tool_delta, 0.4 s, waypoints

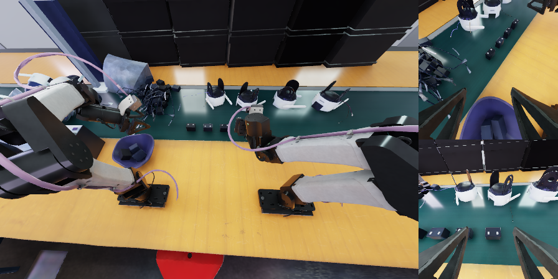R 162 459 405, 2 37 93, 100 4 -4, 72. L -287 408 366, 61 69 39, 54 -1 -84, 72. Camera 594, -2 84 55, 100 3 0

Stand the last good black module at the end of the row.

R488507500497493495501 L500500500500500500501
